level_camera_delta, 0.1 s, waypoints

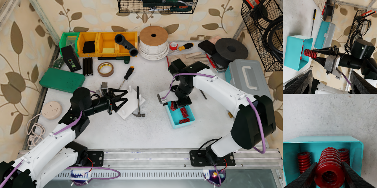R 133 721 341, -18 98 -7, -25 3 97, 29. L -93 633 342, 87 20 45, 8 -96 26, 47. Camera 840, -3 87 49, 100 4 0

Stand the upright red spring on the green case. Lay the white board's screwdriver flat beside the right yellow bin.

R500497502501502501489 L500500500500501500501
